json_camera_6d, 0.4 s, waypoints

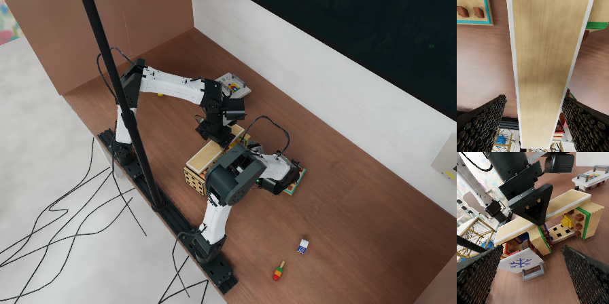R 27 39 1118, -68 -35 65, 73 -20 65, 90. L -46 -35 1185, 0 57 82, 78 51 -36, 84. Camera 1070, 0 -59 -81
{"right": {"position": [0.027, 0.039, 1.118], "rotation": [0.098, -0.915, -0.392, 0.729, -0.203, 0.654], "gripper": 0.090}, "left": {"position": [-0.046, -0.035, 1.185], "rotation": [0.621, -0.644, 0.447, 0.784, 0.507, -0.358], "gripper": 0.084}}

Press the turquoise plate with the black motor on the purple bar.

{"right": {"position": [0.026, 0.040, 1.118], "rotation": [0.097, -0.915, -0.393, 0.730, -0.203, 0.653], "gripper": 0.091}, "left": {"position": [-0.044, -0.031, 1.180], "rotation": [0.637, -0.630, 0.444, 0.771, 0.511, -0.381], "gripper": 0.084}}
